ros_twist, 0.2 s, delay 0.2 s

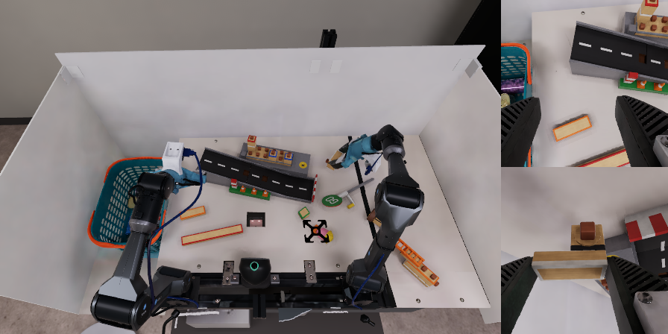R 450 -282 107, 32 41 -86, -79 61 -1, 63. L 282 253 258, 64 -6 -77, -10 -100 -1, 68. Camera -196 35 1006, 56 2 -83, 0 -100 -2

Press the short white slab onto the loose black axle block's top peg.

right_twist: {linear: {x: 0.023, y: -0.089, z: -0.037}, angular: {x: 0.01, y: 0.03, z: -0.21}}
right_gripper: {position: 0.022}
left_twist: {linear: {x: 0.000, y: 0.000, z: 0.000}, angular: {x: 0.00, y: 0.00, z: 0.00}}
left_gripper: {position: 0.070}
